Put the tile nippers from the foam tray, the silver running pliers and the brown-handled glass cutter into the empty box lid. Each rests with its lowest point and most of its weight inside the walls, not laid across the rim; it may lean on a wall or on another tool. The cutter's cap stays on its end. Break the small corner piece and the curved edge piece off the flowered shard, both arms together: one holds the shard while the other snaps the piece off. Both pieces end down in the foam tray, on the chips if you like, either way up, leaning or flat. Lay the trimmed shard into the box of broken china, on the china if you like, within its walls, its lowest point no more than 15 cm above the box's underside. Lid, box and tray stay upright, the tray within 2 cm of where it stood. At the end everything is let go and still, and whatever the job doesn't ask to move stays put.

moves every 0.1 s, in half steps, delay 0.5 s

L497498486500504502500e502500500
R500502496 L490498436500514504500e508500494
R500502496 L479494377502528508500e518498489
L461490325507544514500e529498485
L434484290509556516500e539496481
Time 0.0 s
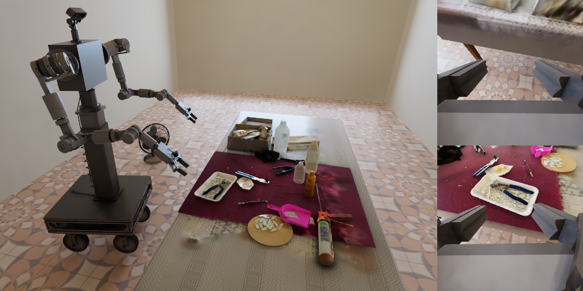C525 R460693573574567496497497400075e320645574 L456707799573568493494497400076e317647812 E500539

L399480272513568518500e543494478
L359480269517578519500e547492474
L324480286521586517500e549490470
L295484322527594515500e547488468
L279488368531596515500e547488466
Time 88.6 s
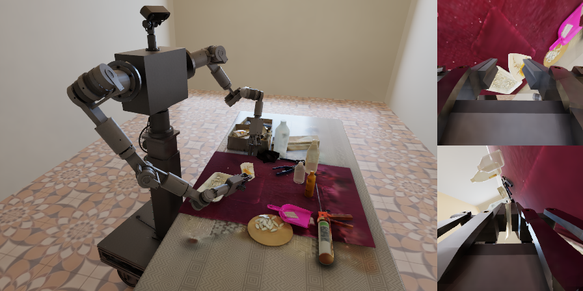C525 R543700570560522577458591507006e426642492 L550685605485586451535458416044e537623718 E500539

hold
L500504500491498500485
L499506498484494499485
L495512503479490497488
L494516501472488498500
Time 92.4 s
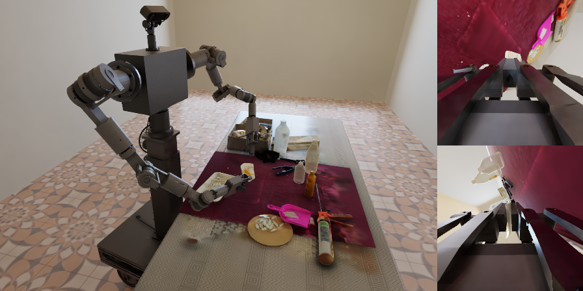C525 R543701569561522576458590508006e427642492 L549683607495570429541436435004e515622735 E500539

L495520489494500496500
L496522487494500496500
L497518490495498498500
L498514487
L497516486
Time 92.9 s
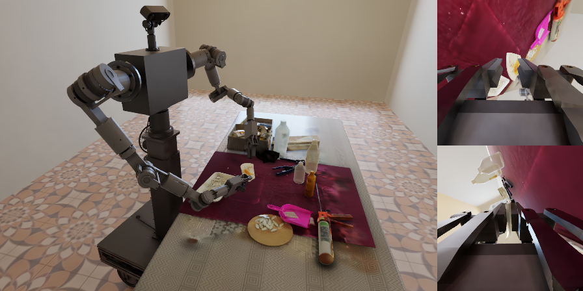C525 R543701569561522576458590508006e427642492 L548688605497566425540431439027e510624735 E500539

L497514481
L501514479
L501512479
L500512482
L499506489
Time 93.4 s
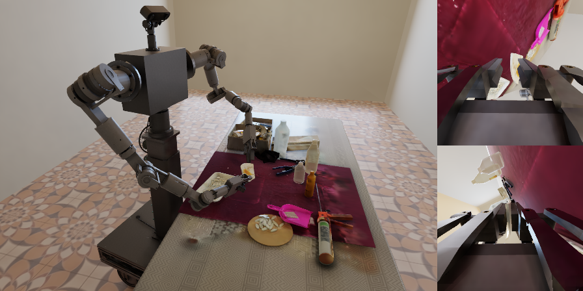C525 R543701569561522576458590508006e427642492 L547694602499563422539429442027e507626733 E500539

hold
L502498499497500499473
L502500499499500498473
L500500500500500500483
hold
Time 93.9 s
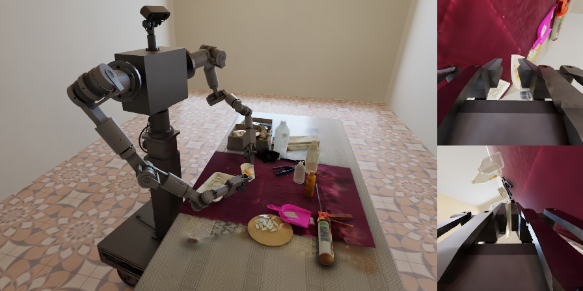C525 R543701569561522576458590508006e427642492 L547697598499563422539428442027e507629729 E500539

hold
hold
L499494507
L500488513
L501488515
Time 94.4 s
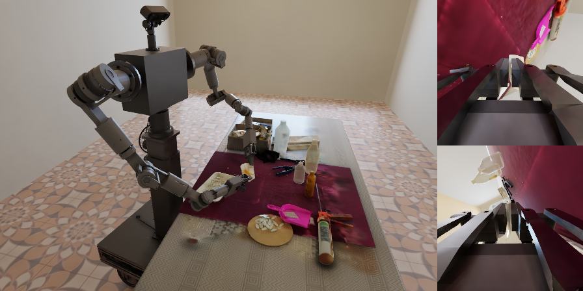C525 R543701569561522576458590508006e427642492 L547697597499562421539428443005e507629729 E500539

L499488516
L501482520
L500476522
L501470524
L501466524
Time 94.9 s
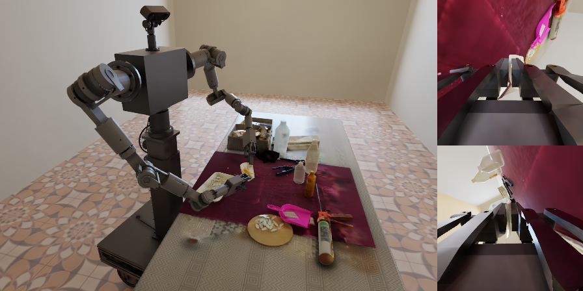C525 R542700570560521577458590508006e427642492 L547696598499562421539428443005e507628730 E500539

L501482515
L500496504
hold
hold
L479500511503508492496e481496507
